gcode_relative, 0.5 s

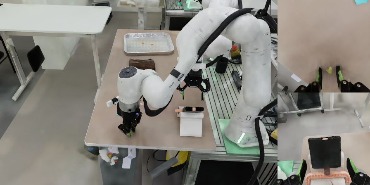R 283 450 145, 2 77 -64, 100 -2 0, 87. L 562 549 14, -1 0 -100, -61 -79 0, 33. Camera 484 1274 869, 4 -77 -64, -100 -6 0

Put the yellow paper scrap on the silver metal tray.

T1 G91 G1 X2.7 Y-99.3 Z44.7 A-5.8 B-0.1 C-6.0 S87.2
T2 G91 G1 X-0.1 Y-0.3 Z-3.2 A0.2 B0.2 C0.1 S0.3
